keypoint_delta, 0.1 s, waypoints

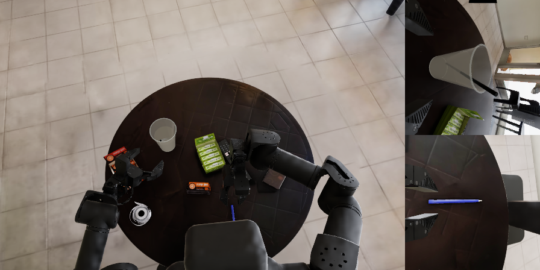R 91 1136 269, 2 90 -43, -100 -1 -6, 42. L -230 1126 464, 44 47 77, 87 0 -49, 108. Camera 1210, -2 90 44, 100 2 0

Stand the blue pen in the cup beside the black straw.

R495499499501501503510502502 L501499500495501502503500498
